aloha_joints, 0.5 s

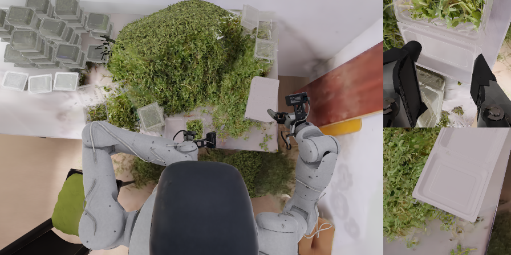R joints -79 -51 110 -124 -38 -4 79, 455 -345 299, 76 22 -62, 27 -96 -1, 121. L joints 10 -67 11 -120 49 18 -86, 321 33 138, 43 0 -90, -90 -11 -43, 35. Camera 181 9 1135, 19 2 -98, 7 -100 -1
[0.171, -1.171, 0.186, -2.088, 0.853, 0.316, -1.508, 0.29, -1.375, -0.882, 1.920, -2.168, -0.660, -0.061, 1.373, 1.00]

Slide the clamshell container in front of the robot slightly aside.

[0.087, -1.278, 0.298, -2.026, 0.777, 0.380, -1.457, 0.28, -1.375, -0.882, 1.920, -2.168, -0.660, -0.061, 1.373, 1.00]
